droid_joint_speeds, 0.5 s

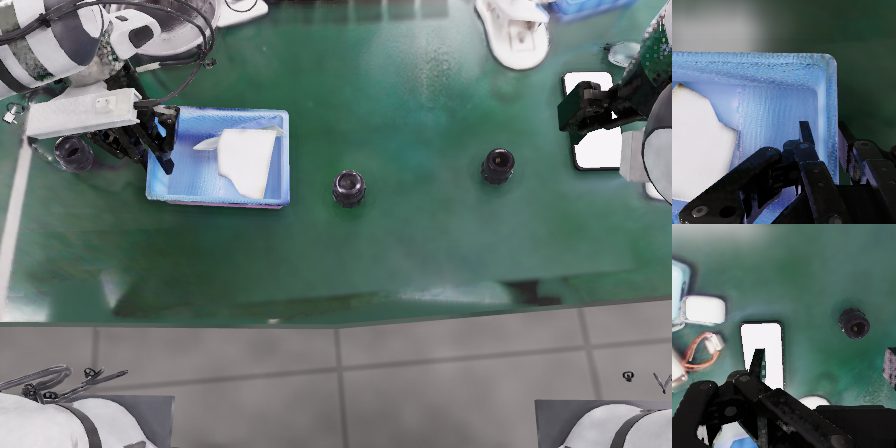R joints 30 -43 -22 -164 -21 126 23, 330 -279 228, 9 0 -100, 0 100 0, 86. L joints -7 15 5 -139 -21 131 12, 386 273 35, -36 -23 -90, -5 97 -22, 22. Camera 4 -6 863, 34 3 -94, 1 -100 -3

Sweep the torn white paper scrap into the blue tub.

[0.00, 0.00, 0.00, 0.00, 0.00, 0.00, 0.00, 0.02, 0.02, -0.16, 0.05, 0.11, 0.11, -0.27, -0.07, 0.47]
